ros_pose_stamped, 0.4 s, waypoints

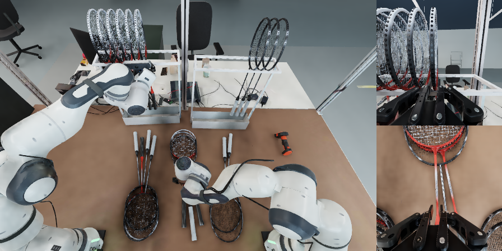R 311 9 54, 3 -1 -100, 2 -100 1, 24. L 793 235 601, 100 7 1, 7 -100 1, 20. Camera 6 8 1116, 58 -2 -81, 1 -100 3
right_pose: {position: {x: 0.3114, y: 0.0094, z: 0.0537}, orientation: {x: 1.000, y: 0.012, z: 0.015, w: 0.005}}
right_gripper: {position: 0.0244}
left_pose: {position: {x: 0.7933, y: 0.2351, z: 0.6006}, orientation: {x: -0.701, y: -0.029, z: -0.712, w: 0.022}}
left_gripper: {position: 0.0196}

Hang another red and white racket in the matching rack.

right_pose: {position: {x: 0.3215, y: 0.0103, z: 0.0134}, orientation: {x: 1.000, y: 0.014, z: 0.016, w: 0.003}}
right_gripper: {position: 0.0241}
left_pose: {position: {x: 0.7679, y: 0.2326, z: 0.5997}, orientation: {x: -0.704, y: -0.030, z: -0.709, w: 0.020}}
left_gripper: {position: 0.0283}
